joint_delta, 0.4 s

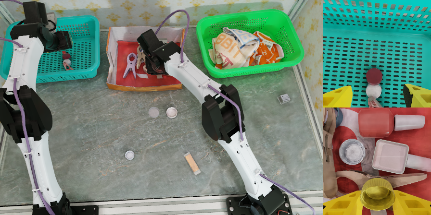R joints 32 151 138 -54 13 31, 522 -15 42, 45 2 -89, -2 -100 -3, 30. L joints 9 143 136 -50 -1 -5, 607 358 107, 53 6 -85, 17 -99 3, 53. Camera 1 -2 858, 39 -1 -92, -6 -100 -1

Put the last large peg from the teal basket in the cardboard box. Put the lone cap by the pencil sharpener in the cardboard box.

R500499501503502499513 L503492486517505506501
